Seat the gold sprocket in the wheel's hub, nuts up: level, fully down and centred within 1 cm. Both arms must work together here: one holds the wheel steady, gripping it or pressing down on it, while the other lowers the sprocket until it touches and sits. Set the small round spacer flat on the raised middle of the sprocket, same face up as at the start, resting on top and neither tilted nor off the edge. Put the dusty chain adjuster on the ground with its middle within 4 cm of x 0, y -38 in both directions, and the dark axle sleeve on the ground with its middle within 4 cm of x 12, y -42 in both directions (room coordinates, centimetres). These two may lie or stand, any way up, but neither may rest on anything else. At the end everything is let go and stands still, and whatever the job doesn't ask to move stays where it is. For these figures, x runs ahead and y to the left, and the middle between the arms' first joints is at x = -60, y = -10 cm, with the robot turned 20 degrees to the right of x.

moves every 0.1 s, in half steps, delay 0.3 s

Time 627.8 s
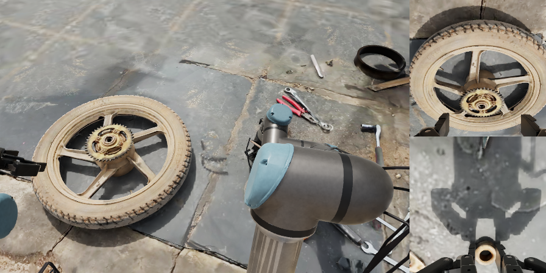C551 R552740419490598517413499451029 L390655357522582552408500539087

R484416498
R469378498
R420366497
R376366496
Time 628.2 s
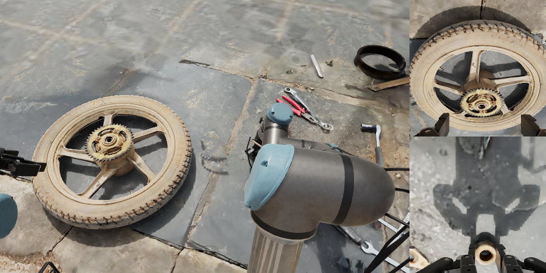C551 R552737419490598517413500451029 L390655357522582552408500539087

R334380494
R307396495
R290408493
R282416493
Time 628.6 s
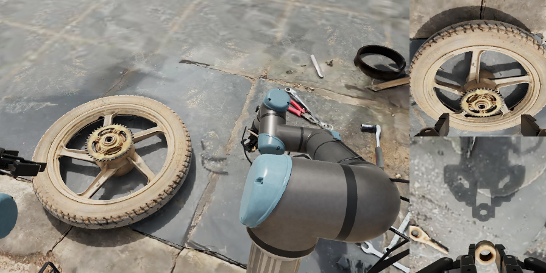C551 R545723419490598517413500451029 L390655357522582552408500539087

R276422493
R274428492
R270438491
R268448490
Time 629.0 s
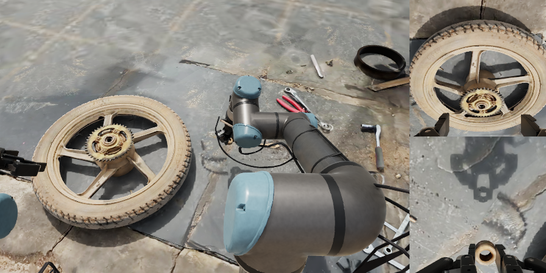C551 R521711419490598517413500451029 L390655357522582552408500539087

R266458489
R264466489
R262476488
R262482488
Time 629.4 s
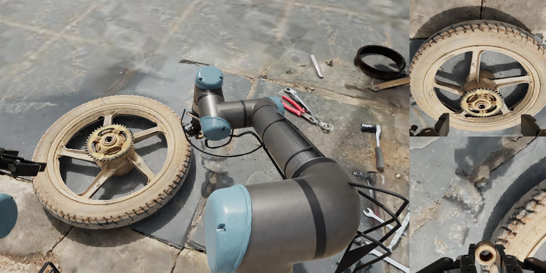C551 R494702418490598517413500451029 L390655357522582552408500539087

R261488487
R261492487
R264494489
R269496488
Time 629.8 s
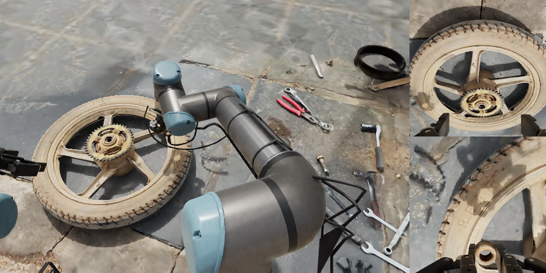C551 R466698418490598517413500451029 L390655357522582552408500539087

R294498488
R315500489
R355502489
R388504492
